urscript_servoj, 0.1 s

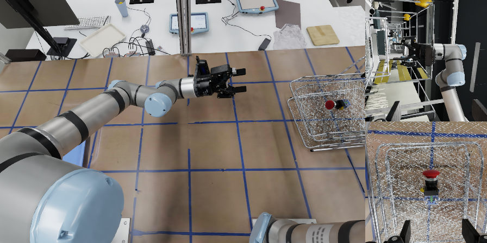R joints 56 -80 87 -103 -96 -127, 547 -618 310, 1 -16 -99, 100 5 0, 66. L joints -107 -124 -91 -87 -20 34, 550 -199 347, -10 -95 29, 4 29 96, 87. Camera 202 -14 811, 41 5 -91, 0 -100 -5
servoj([0.9772, -1.3990, 1.5180, -1.8009, -1.6802, -2.2210]) # right
rq_move(63) # right
servoj([-1.8739, -2.1608, -1.5889, -1.5244, -0.3411, 0.5856]) # left
rq_move(0) # left

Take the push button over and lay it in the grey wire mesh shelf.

halt
